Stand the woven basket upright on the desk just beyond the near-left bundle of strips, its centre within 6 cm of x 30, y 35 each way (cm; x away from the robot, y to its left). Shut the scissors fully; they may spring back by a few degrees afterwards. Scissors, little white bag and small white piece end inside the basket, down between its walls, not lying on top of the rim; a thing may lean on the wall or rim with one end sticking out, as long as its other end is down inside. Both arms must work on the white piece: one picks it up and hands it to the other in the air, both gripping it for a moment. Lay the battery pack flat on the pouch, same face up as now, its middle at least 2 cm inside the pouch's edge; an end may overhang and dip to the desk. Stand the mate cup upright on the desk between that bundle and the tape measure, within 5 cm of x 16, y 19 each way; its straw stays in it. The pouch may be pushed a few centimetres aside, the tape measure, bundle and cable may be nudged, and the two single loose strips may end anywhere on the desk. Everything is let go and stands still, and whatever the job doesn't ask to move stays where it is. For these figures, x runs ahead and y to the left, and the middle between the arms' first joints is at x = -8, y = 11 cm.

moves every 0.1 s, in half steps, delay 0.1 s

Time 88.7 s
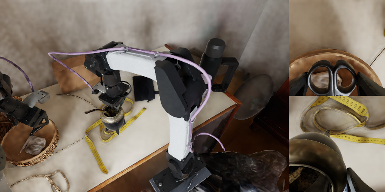C547 R474638362503600503552496585019 L399651355518594529590496456058

R444484457507500508490 L494492510520502497490
R442486460507500508490 L493486512519502499490
R438488460507502508490 L493478517519502499490
R425490453505500507490 L493482512519502499490
R433488460504498509490 L495480509514500499490
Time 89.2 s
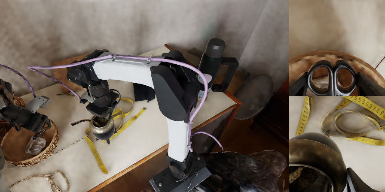C547 R464639350503600504549495587019 L399657355520593532589496455058

R434488462504500509490 L493480508513500501490
R434488458504500509490 L493478512513500501490
R425488450504500509490 L493484508514500499490
R438488456502498508490 L493482508513500498490
R441496458502500508490 L493480508512500500490
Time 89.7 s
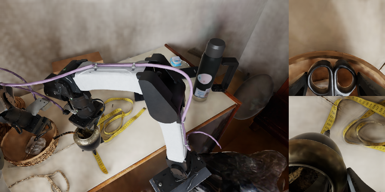C547 R452640340502600505545495589019 L399659354521592533589496456058

R440504457503500506490 L495478509512502500490
R441504462503500506490 L496480507512502500490
R445518464502500508490 L496480507510502499490
R454522476501502510490 L495478504509500500490
R461522484503504511490 L495478504509500500490
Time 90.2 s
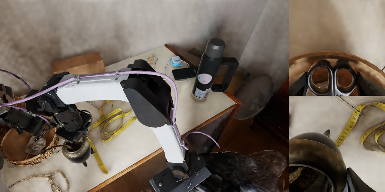C547 R445645333503600505545494589019 L399660355521592535589497455058

R466526487503502511490 L495478504509500500490
R474528490502500508490 L495478504507500499490
R477526492502500508490 L495478504507500499490
R478520494502500508490 L495478504507500499490
R480516495502500508490 L495478504507500499490
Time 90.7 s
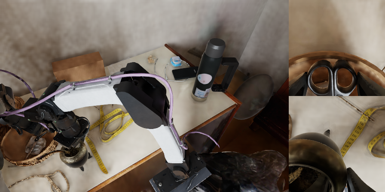C547 R443650331502600505546495589019 L399660355521591535589497455058

R480514495502498508490 L495478504507500499490
R481514496501498507490 L495478504507500499490
R483514497502498505490 L495480504506500501490
R484512496502498505490 L497480505506500501490
R486510497502498505490 L498480503506500501490
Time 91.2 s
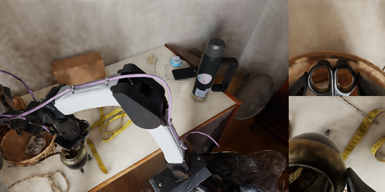C547 R443653331502600505546495589019 L399660355521591535589496455058

R486506497502498505490 L498480503506500501490
R486502497503498506490 L500480504506500501490
R486500497502498508490 L500482504506502501490
R486498497502498505490 L500480504
R486496497502498505490 L500482504
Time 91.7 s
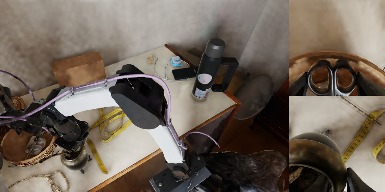C547 R443654331501600505546495589019 L398659355521591536589497455058

R486496497502498505490 L500482504
R488496498502498505490 L500482504
R488496498502498505490 L500482504
R488496498502498505490 L500482504
R488496498502498505490 L499482502
R488496498502498505490 L499486502
R488496498502498505490 L499492502
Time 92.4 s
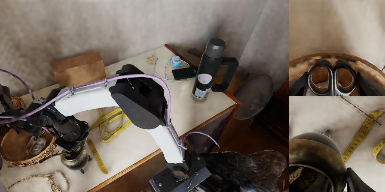C547 R443654331501600505546495589019 L398657356521590538589498455058

R488498498502498505490
R490496497
R490498497
R490498497
R490498497
R490498497
R490498497
R490498497
R490498497
R492498498
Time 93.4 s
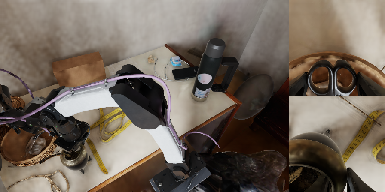C547 R443654331501600506545494589019 L398657356521590538589498455058

R492498498
R491498500
R491498500
R491498500
R491498500
R492498498
R491498500
R492498498
R492498498500500504522 L500500500500498500514
R492496498500500504522 L500500500499500502508
R496484500498500503516 L500492500496500502505
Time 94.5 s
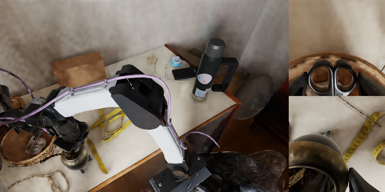C547 R440654330497600507544495589039 L398657356521590538589498455068

R511472504 L498484499494500503500
R518444508498504495500 L497458498486502508500
R520418509498506495500 L496442495476502514500
R540412527500514496500 L487428479470500517500
R561414542500524496500 L483430458462496515500
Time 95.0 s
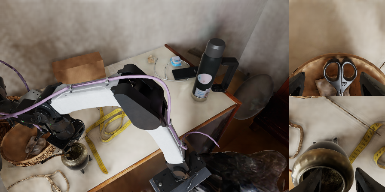C547 R436645330492599507544498590040 L395643359515591538589504455066

R585440557502534492500 L475458431463488509500
R590462572502540492500 L467476417468482505500
R589482574502540492500 L463488412471478502500
R594502574502542492500 L454494412480474503500
R590508576503544495500 L453498413486472504500
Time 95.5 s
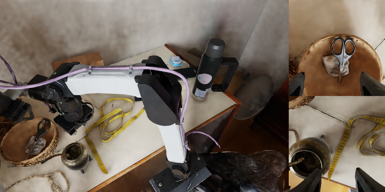C547 R447637341490599508561500579040 L389635349510596526592501462066

R581508571505540496500 L462508421489474503500
R575506575505542498500 L468518438490478501500
R576508577506542501500 L473520462494482503500
R574510572504540500500 L477518476495486504500
R578510574504540500500 L485514482495490504500
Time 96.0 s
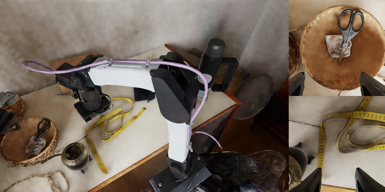C547 R458639354488599512579502562040 L383636338508597525596500472066

R574510572506540501500 L489512487494492503500
R573510567504540500500 L494514490494492503500
R574510567504540500500 L494518490493494501500
R575510570504542500500 L497524489491494500500
R575512566504540500500 L497526489489494499500
